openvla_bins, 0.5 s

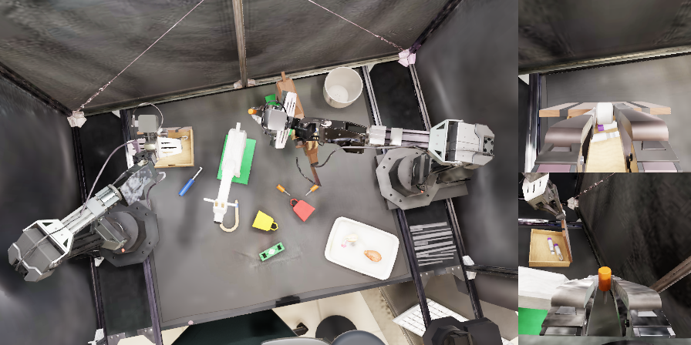R -12 -166 1101, -82 -29 50, 20 -95 -22, 13. L -300 -121 1216, -4 -52 86, 100 -3 2, 16. Camera 1346, 1 -15 -99

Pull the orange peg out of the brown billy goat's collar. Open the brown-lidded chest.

139 181 141 124 169 121 0 126 99 130 128 128 128 19
